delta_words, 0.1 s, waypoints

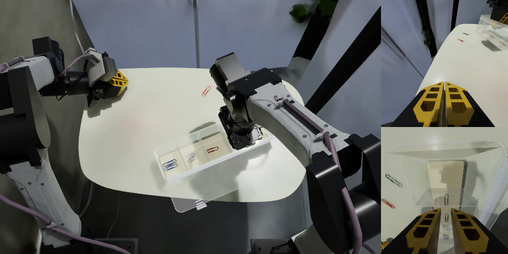R 96 809 263, -1 100 1, 37 1 -93, 17. L -176 831 407, 87 43 22, 25 -1 -97, 0. Camera 853, -1 94 33, 100 1 0

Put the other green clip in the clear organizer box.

R right 1 down 6 away 1 tipnear 1 tipright 1 close 4 L near 1 ccw 1
